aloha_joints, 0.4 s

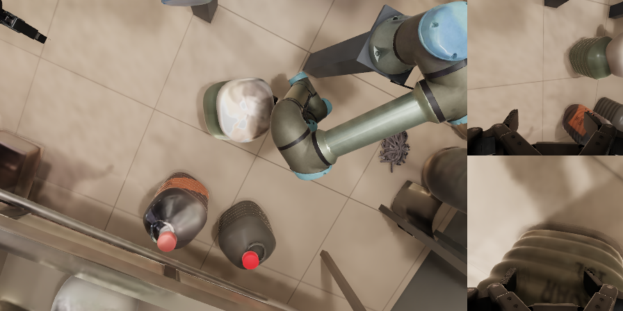R joints 240 30 88 -229 -121 20, -303 -126 134, -1 59 -81, -82 -46 -33, 88. L joints 206 -59 114 -129 -71 -65, -402 621 637, -18 -41 -89, 1 -91 42, 87. Camera -314 85 1531, -18 -14 -97, 43 -90 5
[3.591, -1.022, 1.995, -2.243, -1.231, -1.127, 0.99, 4.185, 0.528, 1.540, -4.004, -2.116, 0.349, 1.00]

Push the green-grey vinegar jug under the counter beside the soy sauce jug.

[3.591, -1.022, 1.995, -2.243, -1.231, -1.127, 0.99, 4.139, 0.524, 1.533, -4.056, -2.074, 0.298, 1.00]
